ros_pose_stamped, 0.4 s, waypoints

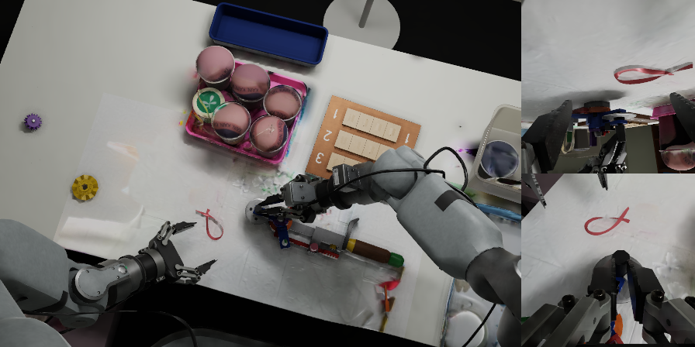R 351 95 64, -27 74 -61, 94 34 0, 13. L 259 189 40, 54 -54 -64, 71 71 0, 79. Camera 142 42 1317, 22 6 -97, 26 -97 0
right_pose: {position: {x: 0.3514, y: 0.0954, z: 0.0642}, orientation: {x: -0.514, y: -0.737, z: -0.253, w: 0.359}}
right_gripper: {position: 0.0131}
left_pose: {position: {x: 0.2591, y: 0.1886, z: 0.0404}, orientation: {x: 0.346, y: 0.837, z: -0.162, w: 0.391}}
left_gripper: {position: 0.0792}

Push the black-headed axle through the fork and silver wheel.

right_pose: {position: {x: 0.3502, y: 0.0945, z: 0.0589}, orientation: {x: -0.512, y: -0.739, z: -0.250, w: 0.360}}
right_gripper: {position: 0.0000}
left_pose: {position: {x: 0.2591, y: 0.1889, z: 0.0404}, orientation: {x: 0.346, y: 0.837, z: -0.162, w: 0.391}}
left_gripper: {position: 0.0802}
